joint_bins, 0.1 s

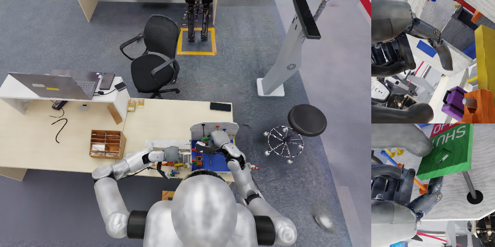R joints -26 2 26 -107 50 46 29, 441 -54 280, 18 31 -93, 95 18 24, 6, tips 41 134 91, 40 145 114, 15 109 55, -1 115 59, -24 114 57. L joints -55 36 -81 -89 -74 0 -24, 387 140 134, 55 -3 -83, -1 100 -5, 45, tips 43 -116 99, 45 -158 130, 17 -105 64, 1 -110 63, -23 -110 63. Camera -19 39 1316, 47 3 -88, 4 -100 -1

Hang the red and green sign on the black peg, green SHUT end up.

128 138 125 130 142 138 129 0 128 128 128 128 128 128 128 128 128 128 128 128 128 128 128 128 128 128 128 128 128 128 137 128 128 128 128 128 128 128 128 128 128 128 128 128 128 128
